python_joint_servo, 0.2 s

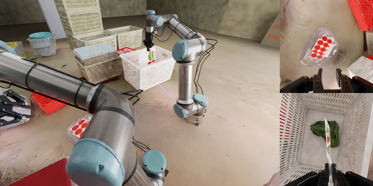R joints 66 -71 58 -76 -90 -110, 618 -421 392, 0 0 -100, -100 7 0, 9. L joints 122 -72 53 -55 -122 170, 459 575 451, 9 -57 -82, 70 -55 45, 34. Camera -111 530 846, 51 -58 -64, -75 -66 1
right.servo_j([1.157, -1.246, 1.008, -1.333, -1.573, -1.916])
right.gripper.move(0.009)
left.servo_j([2.130, -1.258, 0.920, -0.963, -2.124, 2.971])
left.gripper.move(0.034)

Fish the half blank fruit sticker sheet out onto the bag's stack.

right.servo_j([1.146, -1.307, 0.887, -1.170, -1.564, -2.033])
right.gripper.move(0.000)
